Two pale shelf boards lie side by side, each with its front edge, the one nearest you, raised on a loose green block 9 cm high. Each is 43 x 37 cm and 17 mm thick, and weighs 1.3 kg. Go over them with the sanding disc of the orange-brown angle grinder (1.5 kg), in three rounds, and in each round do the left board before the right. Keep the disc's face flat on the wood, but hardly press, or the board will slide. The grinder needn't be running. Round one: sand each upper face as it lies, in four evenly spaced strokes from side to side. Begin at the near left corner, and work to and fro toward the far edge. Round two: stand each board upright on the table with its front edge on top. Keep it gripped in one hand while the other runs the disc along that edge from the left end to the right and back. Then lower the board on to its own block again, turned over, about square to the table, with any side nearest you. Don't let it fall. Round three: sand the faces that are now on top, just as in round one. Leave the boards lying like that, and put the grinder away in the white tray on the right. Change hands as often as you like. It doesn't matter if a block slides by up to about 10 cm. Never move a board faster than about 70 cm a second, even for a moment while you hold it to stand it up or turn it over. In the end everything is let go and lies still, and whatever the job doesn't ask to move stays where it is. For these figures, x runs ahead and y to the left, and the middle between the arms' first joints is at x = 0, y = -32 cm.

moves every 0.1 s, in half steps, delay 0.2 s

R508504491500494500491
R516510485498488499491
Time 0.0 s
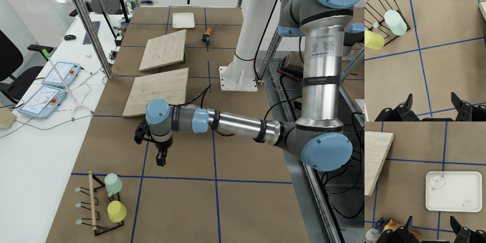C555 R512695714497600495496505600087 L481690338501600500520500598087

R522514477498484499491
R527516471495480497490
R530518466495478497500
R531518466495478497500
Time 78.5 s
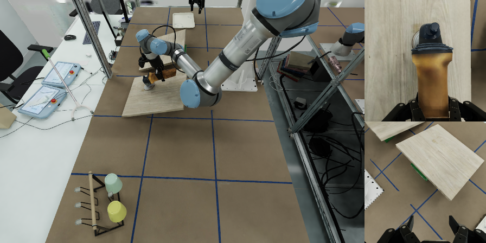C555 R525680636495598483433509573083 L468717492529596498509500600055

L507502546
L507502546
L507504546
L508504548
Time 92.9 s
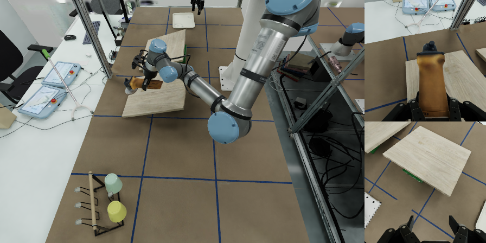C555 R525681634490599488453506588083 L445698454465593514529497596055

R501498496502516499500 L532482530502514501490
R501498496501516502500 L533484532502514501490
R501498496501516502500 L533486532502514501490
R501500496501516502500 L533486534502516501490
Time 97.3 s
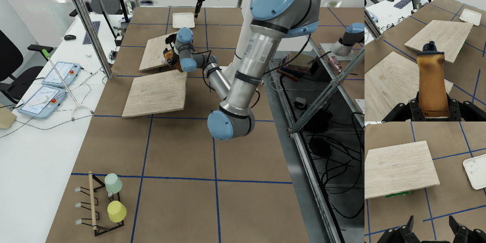C555 R527681628484598506528498596083 L489692497482588545585491551055

R503498495502516499500 L539498539504518501490
R503498495502516501500 L539498539504518501490
R502500493502516501500 L539496539505518503490
R502500493502518501500 L539496539505518503490
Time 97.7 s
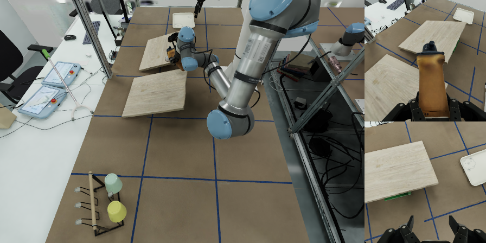C555 R527681628484598508534498594083 L493693501485587547589491545055

R501500496501516502500 L534496536502516501490
R501500496501516502500 L534496536502518501490
R501500496500516500500 L534498536502518501490
R501500496502516499500 L536498537502518501490
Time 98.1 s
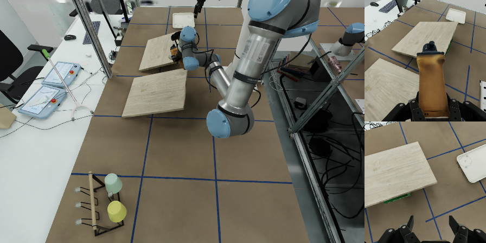C555 R527681627484598510541497591083 L497692505487586549592492539055

R503500495502516499500 L538500537504518501490
R503500495502516499500 L539500539504518501490
R503500495502516501500 L539500539504518501490
R501502496502518501500 L539500539504518501490
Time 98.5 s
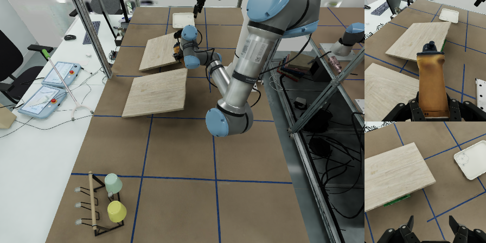C555 R527681627485598511547497588083 L501692509490586551594492532055

R501502496502516501500 L533498534502516501490
R501502496502516501500 L533498534502516501490
R501502496502516501500 L533498534502516501490
R501502496502516501500 L536500535502516501490
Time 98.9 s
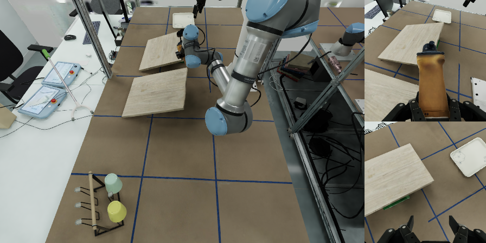C555 R527681626485598513553497585083 L505692513493585553596492525055

R501502496502516499500 L536500537502518501490
R503502495502516499500 L538500537502518501490
R503502495500518500500 L539500539502518501490
R503502495500518500500 L539500539502518501490
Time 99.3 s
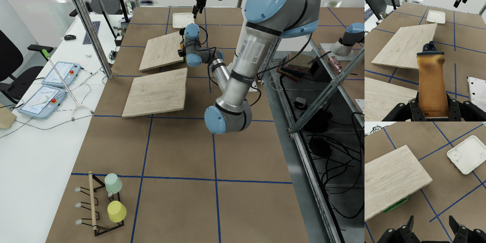C555 R528681626486598515559496581083 L509692517496584554598492519055

R503502495500516500500 L533500534502516499490
R503504495502516501500 L533500534502516499490
R503504495502516501500 L535502533502516499490
R503504495502516501500 L536502535502516501490
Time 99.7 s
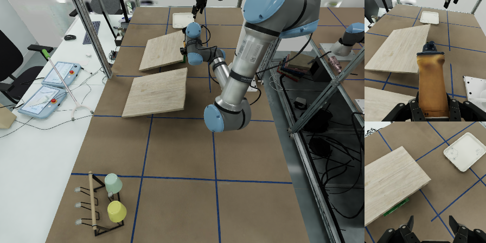C555 R528682625487598516565496576083 L513692522500584555599493512055

R501504496502516501500 L538502537504518501490
R501504496502516499500 L538500537504518501490
R501504496502516499500 L539500539504518501490
R501504496502518499500 L539498539504518501490
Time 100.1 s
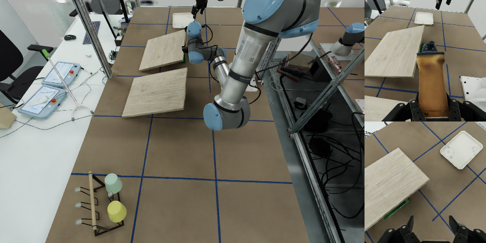C555 R528682625487598518570496572083 L517693525503583555600493505055

R503502495502516499500 L535498533502516501490
R503502495502516501500 L535502533502516501490
R503504495502516501500 L535504533502518501490
R503504495502516501500 L536508535502518499490
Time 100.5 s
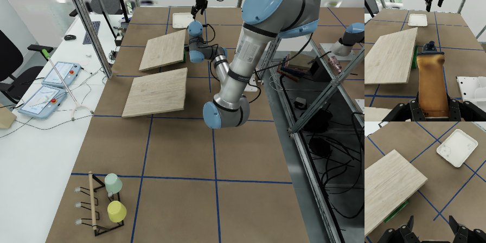C555 R528682624489597520574495567083 L522692529506582556600494498055

R501504496502518501500 L536510535502520499490
R501504496502518499500 L538510537502520501490
R501504496502518499500 L538510537504520501490
R503504495502518499500 L538510537504518501490
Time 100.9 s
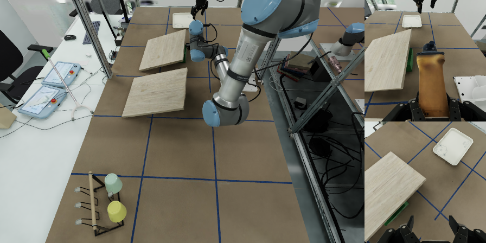C555 R528683624489597521579495561083 L525694533510582556599494491055

R501504498500514500500 L530508531502514501490
R501504498501514502500 L529512529502514501490
R501504498501516502500 L527518527502516501490
R503504495502516501500 L529522527502516501490
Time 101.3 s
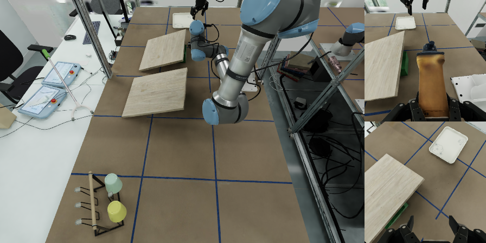C555 R529683623491597522583495556083 L529695537513581557599495484055

R503504495502518499500 L529526529504518499490
R503504495502518499500 L529528529504518499490
R503504495502518499500 L531530528504518499490
R503504495502518499500 L531530528504518501490
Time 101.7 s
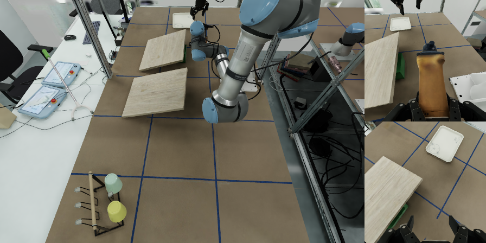C555 R529683623492597524587495550083 L532698540516581556597496478055

R501504496502514501500 L526526525502516501490
R501504496502514501500 L523528522502516501490
R501504496502514501500 L521532521502514501490
R501504496502516501500 L520536519502514501490
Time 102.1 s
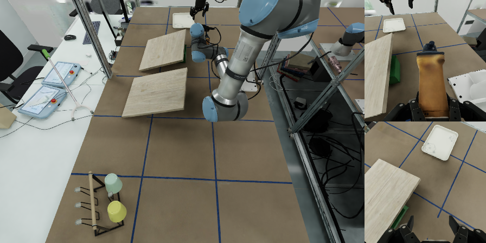C555 R529684622494597525590495543083 L535702543520580556596496471055

R501504496502516499500 L518540518502514499490
R501504496502518499500 L518542518502514499490
R503504495502518499500 L518542518504514499490
R501504498502518499500 L518542518504514501490
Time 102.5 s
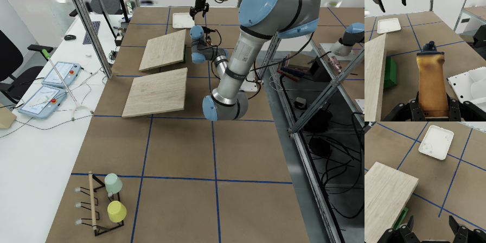C555 R529684621495596526593495538083 L537706545522580555594497466055

R501504498501516502500 L517540516504512501490
R501504498501516502500 L517540514502512501490
R501504496501516502500 L514542512502512499490
R503504495502516499500 L514542512502512499490
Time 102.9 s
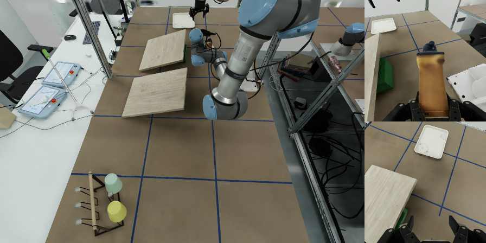C555 R529685621496596527595495531083 L539712546525580555592498461055

R503504495502516499500 L514544512502512499490
R503504495502516499500 L514544512502512499490
R503504495502518499500 L514546512502512499490
R501504496502518501500 L514546511502512501490
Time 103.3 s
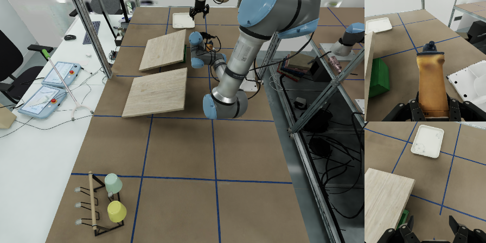C555 R530685620498596528597495524083 L540717547527579554590498457055

R501504496502516501500 L512542511502512501490
R501504496502518501500 L512542511502510501490
R503504495502518501500 L512542511502510499490
R503504495502520499500 L511544509502510499490
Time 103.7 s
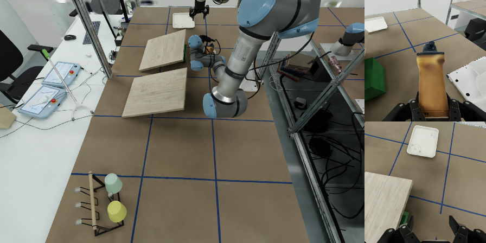C555 R530686620500596529598495517083 L541723548529579554588499453055

R502504493502522499500 L511544509502510499490
R502504493502522499500 L511546509502510499490
R502504493502522501500 L511542509502508499490
R502504493502524501500 L509542510502508499490
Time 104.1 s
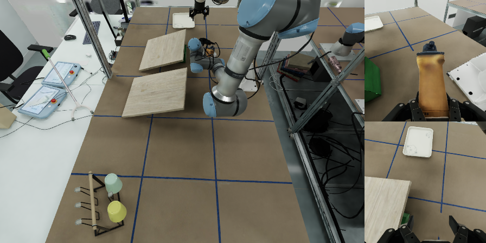C555 R530686619502596529600495508083 L542729549531579553586500450055

R502504493502524501500 L509542508502506499490
R503506495502524501500 L506540507
R503506495502524501500 L506538507
R503504495502522501500 L506536505
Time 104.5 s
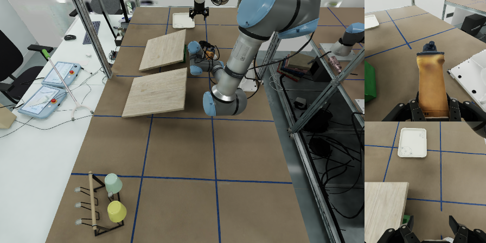C555 R530687618504595530600496499083 L543734550532579553585500448055

R501504496502520499500 L506532505
R501502496500514500500 L504524505
R501504496500516500500 L504522505
R501504496502518501500 L503520503
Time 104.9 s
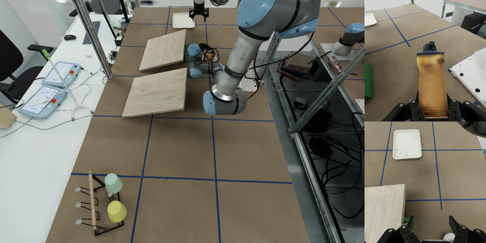C555 R531687618506595530599496490083 L543738550533579552585500447055

R502504493502520501500 L503520503
R502504493502522501500 L503518503
R502504493502520501500 L503518503
R503504495502520499500 L503516503
